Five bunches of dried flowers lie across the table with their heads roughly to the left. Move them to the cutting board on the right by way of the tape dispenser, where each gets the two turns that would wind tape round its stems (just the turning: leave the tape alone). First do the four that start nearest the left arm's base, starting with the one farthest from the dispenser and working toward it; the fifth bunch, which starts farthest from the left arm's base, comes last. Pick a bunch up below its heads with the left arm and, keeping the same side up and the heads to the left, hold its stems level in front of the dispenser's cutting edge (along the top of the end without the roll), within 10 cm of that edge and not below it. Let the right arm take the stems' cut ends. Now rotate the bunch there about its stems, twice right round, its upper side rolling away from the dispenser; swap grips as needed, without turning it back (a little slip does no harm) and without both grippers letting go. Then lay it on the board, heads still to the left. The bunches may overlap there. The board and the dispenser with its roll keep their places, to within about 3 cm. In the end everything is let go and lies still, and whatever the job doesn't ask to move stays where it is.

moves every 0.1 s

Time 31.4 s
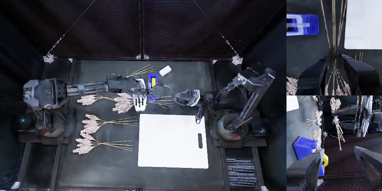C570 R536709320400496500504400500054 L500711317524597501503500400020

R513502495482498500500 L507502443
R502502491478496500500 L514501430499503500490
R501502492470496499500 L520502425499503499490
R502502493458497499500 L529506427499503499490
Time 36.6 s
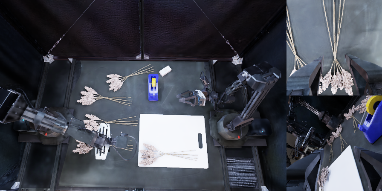C570 R543709320400501502502581559054 L454720267511599502493503400038

L460548507503501506500
L478546504502500505500
L488540502502500504500
L492528501502499505500
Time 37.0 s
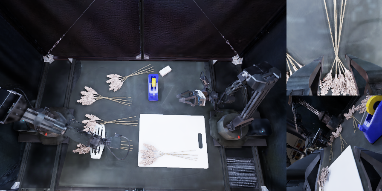C570 R543709320400501502502581559054 L448731268510599503493503400038

L494518501502499504500
L493514501502499505500
L493513502502500505500
L493512501501500505500
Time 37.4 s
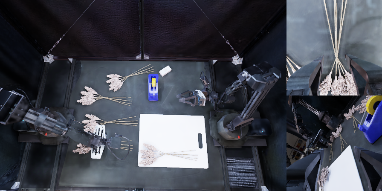C570 R543709320400501502502581559054 L448733268510599503493504400038

L493512501501500505500
L495509501501500503500
L497505501
L498502500
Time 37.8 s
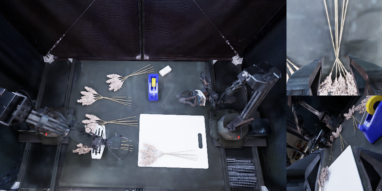C570 R543709320400501502502581559054 L446735268507600504493504400038

hold
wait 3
L500505498
L499509495
L499510495
